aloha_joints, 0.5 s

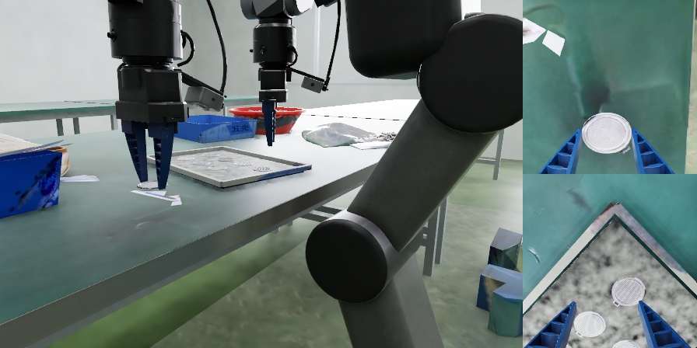R joints -80 -37 93 -112 112 -71 -22, 255 -34 73, 0 0 -100, -51 86 0, 55. L joints -47 90 -83 -130 -122 -53 -56, 196 328 65, 0 0 -100, -99 13 0, 41. Camera -237 657 191, 58 -78 -23, -80 -60 0
[-0.815, 1.569, -1.447, -2.270, -2.132, -0.929, -0.980, 0.41, -1.400, -0.646, 1.629, -1.948, 1.963, -1.232, -0.378, 0.55]

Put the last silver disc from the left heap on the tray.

[-0.925, 1.317, -1.428, -2.299, -2.170, -1.142, -0.483, 0.35, -1.407, -0.927, 1.678, -2.142, 1.973, -1.168, -0.409, 0.55]
